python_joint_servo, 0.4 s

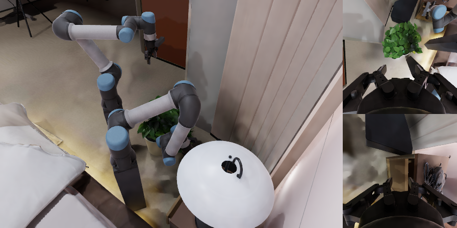R joints -188 -22 130 -223 -114 -49, 456 -283 343, 32 -46 -83, 48 -68 56, 50. L joints -204 -117 116 -89 -91 18, 328 252 862, 1 -2 -100, -66 -75 1, 85. Camera 45 -1008 1660, 22 66 -72, 95 -32 0
right.servo_j([-3.289, -0.382, 2.276, -3.895, -1.990, -0.848])
right.gripper.move(0.050)
left.servo_j([-3.556, -2.046, 2.019, -1.558, -1.585, 0.321])
left.gripper.move(0.085)

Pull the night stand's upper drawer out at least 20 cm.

right.servo_j([-3.359, -0.308, 2.185, -3.903, -1.959, -0.916])
